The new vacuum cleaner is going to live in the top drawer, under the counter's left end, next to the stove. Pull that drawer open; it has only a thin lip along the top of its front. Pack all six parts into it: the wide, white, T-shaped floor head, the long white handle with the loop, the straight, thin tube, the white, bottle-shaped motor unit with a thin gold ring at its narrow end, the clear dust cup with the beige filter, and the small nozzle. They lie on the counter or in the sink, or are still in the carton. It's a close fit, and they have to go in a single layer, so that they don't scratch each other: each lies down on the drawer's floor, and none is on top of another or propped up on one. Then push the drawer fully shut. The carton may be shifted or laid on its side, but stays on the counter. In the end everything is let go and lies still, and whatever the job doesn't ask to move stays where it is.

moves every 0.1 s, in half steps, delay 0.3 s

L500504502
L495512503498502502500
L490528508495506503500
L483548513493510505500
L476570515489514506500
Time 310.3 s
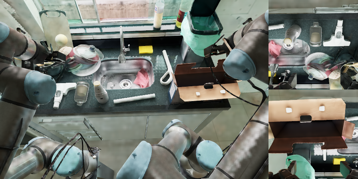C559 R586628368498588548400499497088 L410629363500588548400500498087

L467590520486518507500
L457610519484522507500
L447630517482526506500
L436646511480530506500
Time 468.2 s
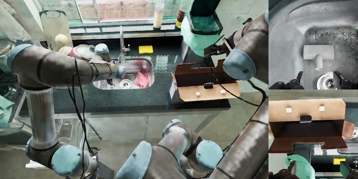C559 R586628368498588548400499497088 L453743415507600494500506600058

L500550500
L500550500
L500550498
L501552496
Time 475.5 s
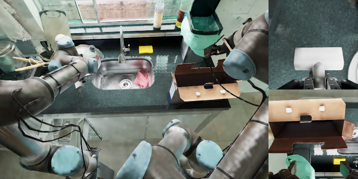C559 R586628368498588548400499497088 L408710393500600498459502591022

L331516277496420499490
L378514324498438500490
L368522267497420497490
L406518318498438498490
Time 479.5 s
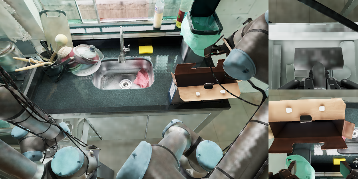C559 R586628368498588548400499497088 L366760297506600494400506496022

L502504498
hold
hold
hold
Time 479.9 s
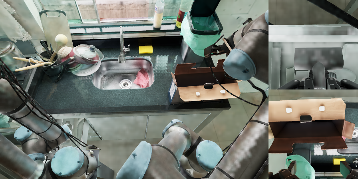C559 R586628368498588548400499497088 L367763296506600494400506496022

hold
L505512497
L508522493
L512532492
L512532492
L514536493502500498490
L514538493
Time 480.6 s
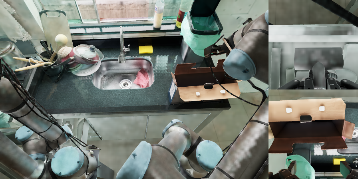C559 R586628368498588548400499497088 L368765295506600494400506496022

L514542491
L514542491503500497490
L514544493505500497490
L511544494
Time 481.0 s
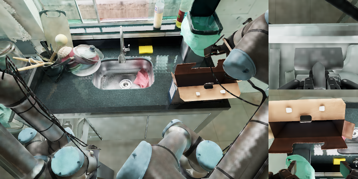C559 R586628368498588548400499497088 L369769294506600494400506496022

L510546494506500499490
L507538497
L504532499
L502526498
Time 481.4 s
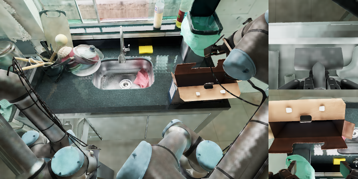C559 R586628368498588548400499497088 L371775293507600496400507497022

L502522500
L500520500
L500514502
L500510502
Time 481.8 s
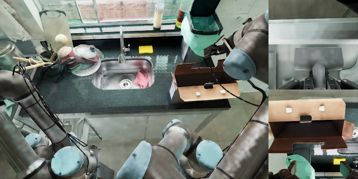C559 R586628368498588548400499497088 L372778293507600497400507497022

L500506502502500500514
L500504502502500500513
L500502502502500500513
L500500502500500500513
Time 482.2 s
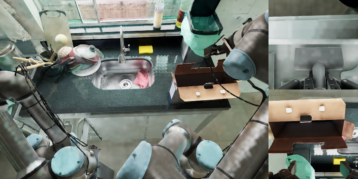C559 R586628368498588548400499497088 L372780293507600497400507497022

L500500500500500498511
hold
hold
hold
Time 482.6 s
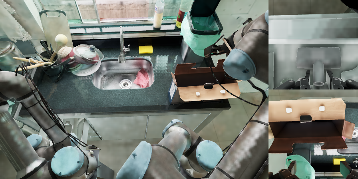C559 R586628368498588548400499497088 L372780293507600498400507497036

hold
hold
hold
hold
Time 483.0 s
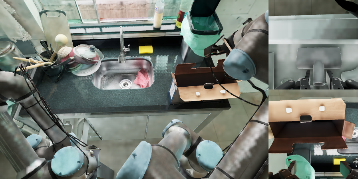C559 R586628368498588548400499497088 L372780293508600498400507497036

L498488500
L498476502
L498470500
L498462500
L498458500
L498456500
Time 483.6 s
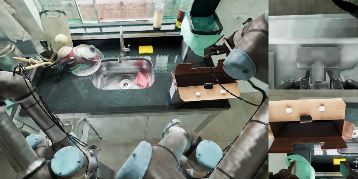C559 R586628368498588548400499497088 L371779293508600498400507497036

L498454498
L498452498
L498452498
L498464498
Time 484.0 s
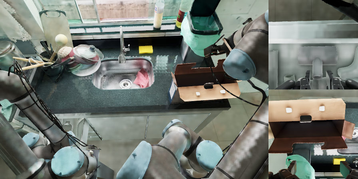C559 R586628368498588548400499497088 L371774294508600498400507497036

L498476498
L500486498
L500494498
hold
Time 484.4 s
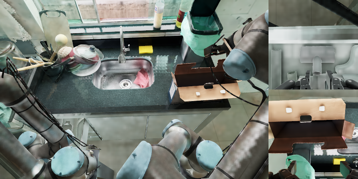C559 R586628368498588548400499497088 L371769294508600498400507497036

hold
hold
hold
hold
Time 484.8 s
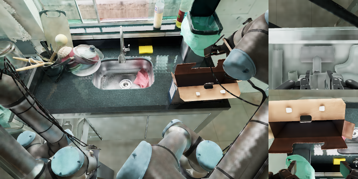C559 R586628368498588548400499497088 L371768294508600498400508497036

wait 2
L498498500500502498500
L495496497503506497500
L489490496506512493500
L483482494508518490500
L477474491511522488500
L472466488513526486500
L467454483517530485500
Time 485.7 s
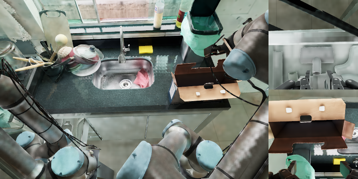C559 R586628368498588548400499497088 L370767293509600498400509499036

L461444479522532484500
L459430473526534485500
L458418466529536488500
L459404461533536491500
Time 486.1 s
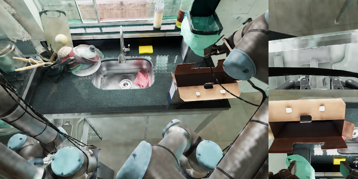C559 R586628368498588548400499497088 L367764291514599502402514510036

L461394455534536493500
L466384450536534495500
L471378447537534500500
L477376444538532502500
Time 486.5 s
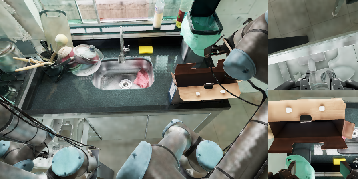C559 R586628368498588548400499497088 L363755287521597510405518526036

L486376444536530506500
L493380445535526508500
L498390451531522509500
L503402456527518508500
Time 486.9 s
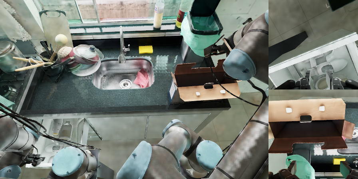C559 R586628368498588548400499497088 L359742281525595521410514542036

L506420464523514509500
L504440474517510508500
L503460484511506504500
L502474492505504503500
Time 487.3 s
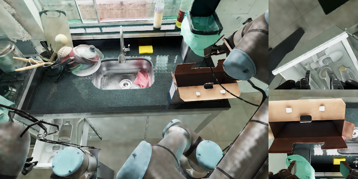C559 R586628368498588548400499497088 L359729275525592531415505552036

L501486496
L498490498
L498494500
L498496500
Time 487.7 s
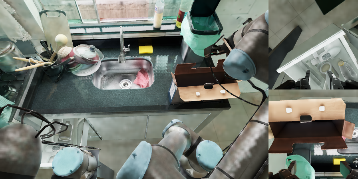C559 R586628368498588548400499497088 L359723273524591535416501555036

hold
hold
hold
hold
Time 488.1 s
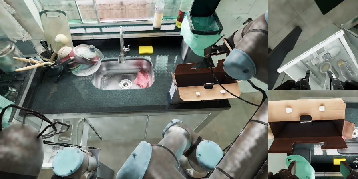C559 R586628368498588548400499497088 L359723272524591535417500555036

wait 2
L500506498502500498500
L502520490504502493500
L502540480509504488500
L507566467515504479500
L514590456524504474500
L522612447531504470500
L531630441540502468500
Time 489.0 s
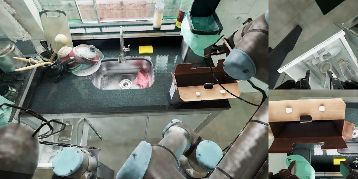C559 R586628368498588548400499497088 L359724271526590536417501556036

L541640441543500470500
L550640447547496473500
L555632455546494477500
L553614464541492482500
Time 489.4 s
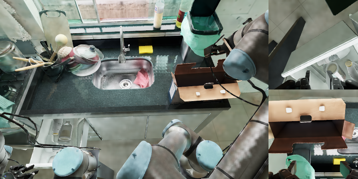C559 R586628368498588548400499497088 L361736265537581546418505558036

L544588475533492489500
L532558486522494492500
L520534492513496497500
L511518496507498497500
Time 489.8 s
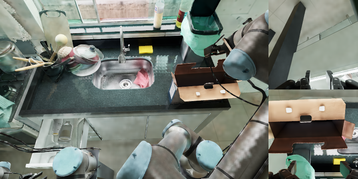C559 R586628368498588548400499497088 L367752260543567560418502557036

L504510499
L502504500
hold
hold
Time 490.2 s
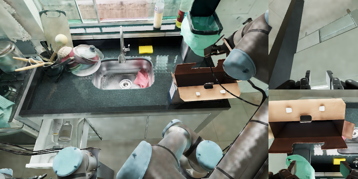C559 R586628368498588548400499497088 L370757258543562566417500555036

hold
hold
L500506510500500500483
L500514518500500500483
L500520529500500500483
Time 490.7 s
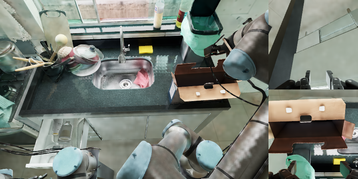C559 R586628368498588548400499497088 L370758258544561566416500555036

L500522531
L501522535500500500476
L500524537500500500481
L499524541500500500481
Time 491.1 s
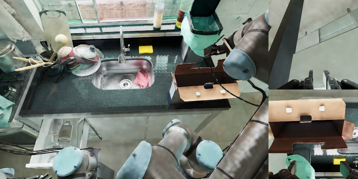C559 R586628368498588548400499497088 L370759260544561566416500555021

L499520535500502500481
L499518533500502500493
L500514529
L500510529
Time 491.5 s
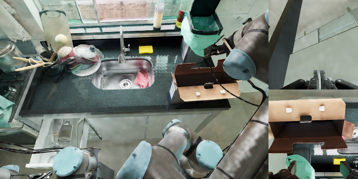C559 R586628368498588548400499497088 L370762264544561566416500555003

L500506529
L500504529
L500502529
L500500531
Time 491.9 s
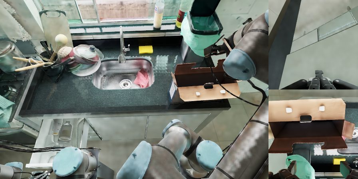C559 R586628368498588548400499497088 L369764268544561566417500555000

L501500535
L499500541
L501500545
L500500547
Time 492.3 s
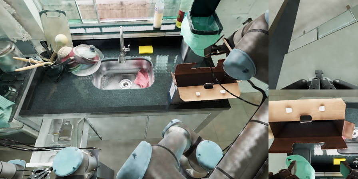C559 R586628368498588548400499497088 L369764271544561566417500556000

L500500547
L500500547
L500500549
L500498549
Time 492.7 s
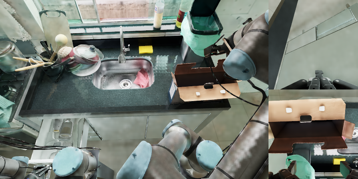C559 R586628368498588548400499497088 L369764276544561566417500556000

L500498549
L500498549
L500498549
L499500551
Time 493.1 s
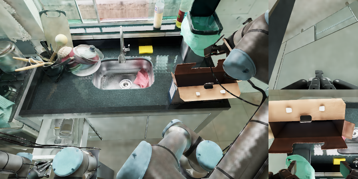C559 R586628368498588548400499497088 L369764283544561566417500556000

L499500551
L499500551
L499500551
L499498551
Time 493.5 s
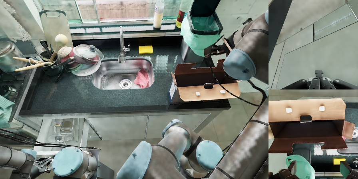C559 R586628368498588548400499497088 L369764288544561566417500556000

L500498549
L500498549
L500498549
L499500551
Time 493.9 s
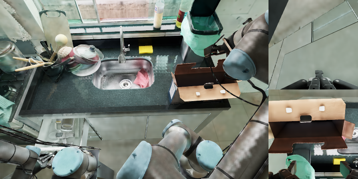C559 R586628368498588548400499497088 L369764294544561566417500556000

L500500549
L499500551
L500500549
L501498551
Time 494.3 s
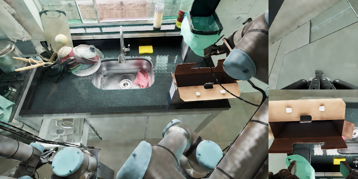C559 R586628368498588548400499497088 L369764299544561566417500555000

L502498549
L502498549
L502498549
L499498551
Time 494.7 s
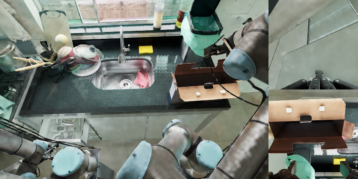C559 R586628368498588548400499497088 L368764305544561566417500555000

L500498549
L499498551
L499500551
L499500551
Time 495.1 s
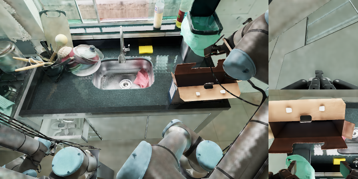C559 R586628368498588548400499497088 L368764311544561566417500555000

L499500551
L499500551
L499498551
L499498551
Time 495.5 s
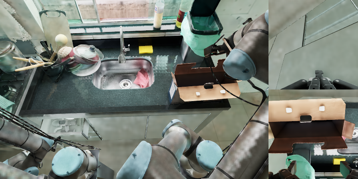C559 R586628368498588548400499497088 L368764317544561566417500555000

L497498551
L497498551
L497498551
L497498551
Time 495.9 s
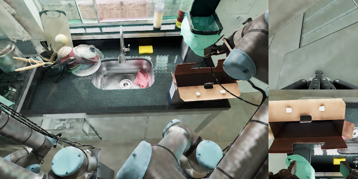C559 R586628368498588548400499497088 L368764323544561566417500555000

L498498549
L500498539
L501498535
L499500533
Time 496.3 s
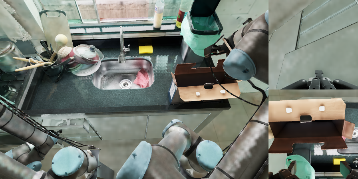C559 R586628368498588548400499497088 L368764329544561566417501555000

L499500533
L500500529
L500498527
L499498524
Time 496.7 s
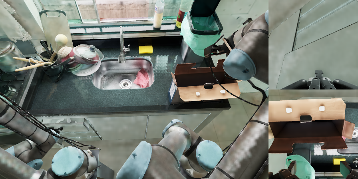C559 R586628368498588548400499497088 L368764333544561566417500555000

L500498520
L500498520
L500498520
L500500518
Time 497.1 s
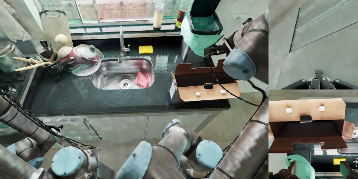C559 R586628368498588548400499497088 L368764336544561566417500555000

L499500514
L499500514
L499500514
L499500514
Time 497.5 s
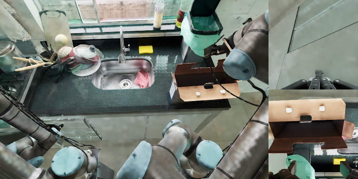C559 R586628368498588548400499497088 L368764338544561566417500555000

L499498512
L499498512
L500498510
L500500510
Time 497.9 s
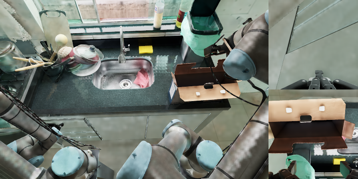C559 R586628368498588548400499497088 L368764340544561566417500555000

L500500510
L500500508
L500500508
L498500508
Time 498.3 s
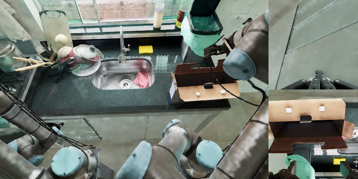C559 R586628368498588548400499497088 L368764341544561566417500555000

L498500508
L498500508
L498500508
L500500510
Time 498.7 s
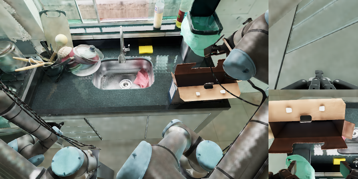C559 R586628368498588548400499497088 L368764342544561566417500555000

L500500510
L500500508
L499498506
L499498504
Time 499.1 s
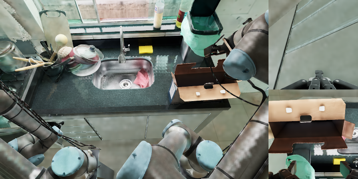C559 R586628368498588548400499497088 L368764343544561566417500555000

hold
hold
hold
hold
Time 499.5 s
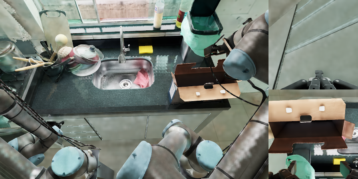C559 R586628368498588548400499497088 L368764343544561566417501555000

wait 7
L497494493
L496488483
L492482472
L493480466
L491476465500500502527
L491472465500500502527
L491468465500500502527
L489466465500500500527
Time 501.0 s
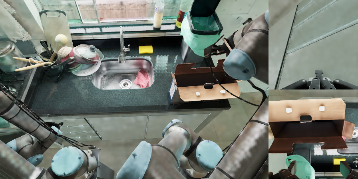C559 R586628368498588548400499497088 L367763340544561566417500556000

L489466465500498500540
L489464465500498500530
L491464465500500500530
L491462465500500500530
